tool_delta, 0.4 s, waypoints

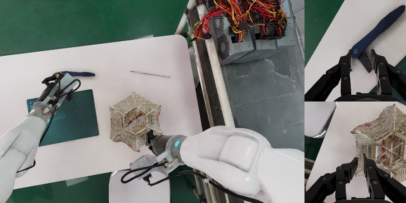R 36 659 -108, -25 96 -12, -55 -4 83, 10. L -317 800 157, -3 79 61, 68 46 -57, 34. Camera 865, 7 100 7, 100 -7 0

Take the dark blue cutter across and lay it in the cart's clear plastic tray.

R500500500500500500499 L483493502500504465501
